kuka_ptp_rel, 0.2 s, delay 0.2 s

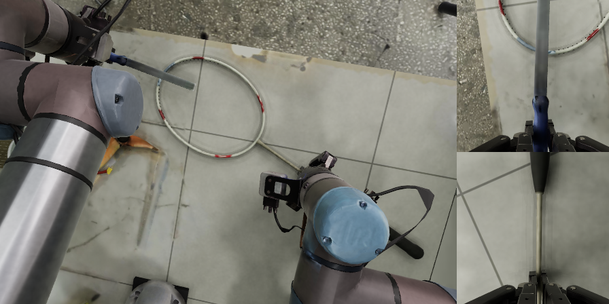R joints 89 -83 134 -141 -90 -66, 400 -74 19, 1 1 -100, -91 41 0, 7. L joints 94 -66 102 -126 -90 -76, 573 377 59, -1 0 -100, -99 15 1, 19. Camera 500 55 642, -13 6 -99, 18 -98 -9

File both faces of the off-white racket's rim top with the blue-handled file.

R: GRIP(0.1)
L: PTP_REL {A1 1.03, A2 0.90, A3 -0.83, A4 -0.06, A5 0.01, A6 1.03}
L: GRIP(0.3)
